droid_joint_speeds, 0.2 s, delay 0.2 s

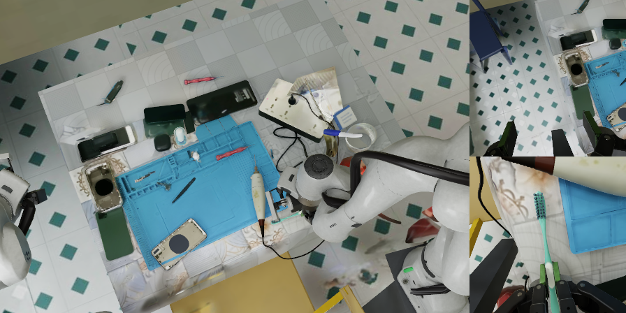R joints 58 5 -8 -158 4 163 -48, 253 -181 29, -1 0 -100, 100 9 -1, 11. L joints 4 -62 6 -161 0 126 9, 350 520 380, 46 -2 -89, 0 -100 2, 88. Camera -210 150 1686, 38 -10 -92, -25 -97 0

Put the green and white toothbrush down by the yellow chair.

[-0.01, 0.10, 0.03, 0.01, 0.07, 0.08, -0.05, 1.00, 0.00, 0.00, 0.00, 0.00, 0.00, 0.00, 0.00, 0.00]
